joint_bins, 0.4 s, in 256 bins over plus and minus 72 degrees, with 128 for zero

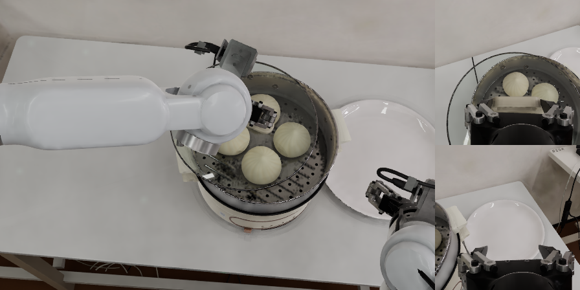R joints 32 9 -84 128 120 -3 62, 466 -345 260, 63 -20 -75, -29 -96 0, 89. L joints -39 -69 74 -96 -145 24 -59, 575 -44 312, 49 -17 -86, -33 -94 0, 86. Camera 111 -53 1089, 44 6 -90, 13 -99 0

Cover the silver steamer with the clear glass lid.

128 128 128 128 128 128 128 254 130 119 126 134 126 127 125 124
